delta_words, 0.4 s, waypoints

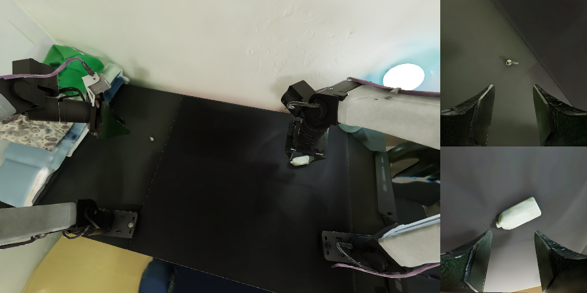R 240 525 178, 21 98 4, 94 -19 -29, 53. L -313 454 260, 68 67 31, 59 -25 -76, 49. Camera 571, -3 92 38, 100 3 0

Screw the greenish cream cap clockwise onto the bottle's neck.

R right 10 up 9 near 2 tipnear 12 ccw 50 tipright 3 open 1 L right 23 down 32 away 6 tipaway 13 cw 10 tipright 12 close 1
